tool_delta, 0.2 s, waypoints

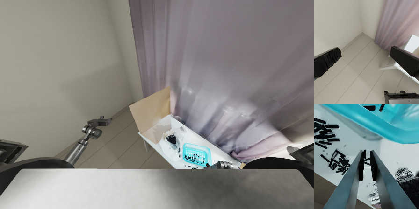R 482 1194 163, 0 100 0, 98 0 20, 11. L -528 874 574, 0 67 74, 100 0 -1, 96. Base. Camera 1237, -1 75 66, 100 1 0

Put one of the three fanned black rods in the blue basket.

R495496509501500496499 L500500500500500500499 B500500500
